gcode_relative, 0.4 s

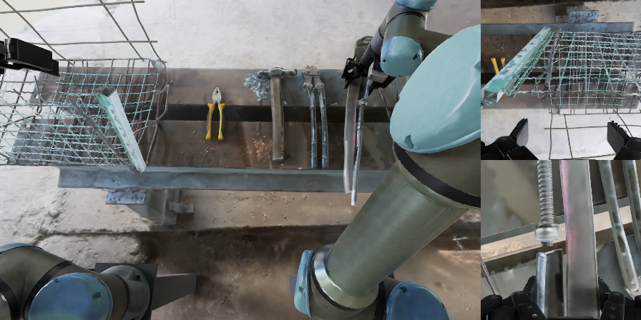R 609 -351 64, 0 2 -100, 27 96 2, 67. L 372 357 413, 45 -1 -89, 2 100 0, 88. Camera 73 -2 763, 38 2 -93, 2 -100 -1

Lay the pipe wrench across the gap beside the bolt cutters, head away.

T1 G91 G1 X3.5 Y8.6 Z-0.4 A-0.1 B0.0 C6.0 S27.5
T2 G91 G1 X0.0 Y0.0 Z0.0 A0.0 B0.0 C0.0 S87.6
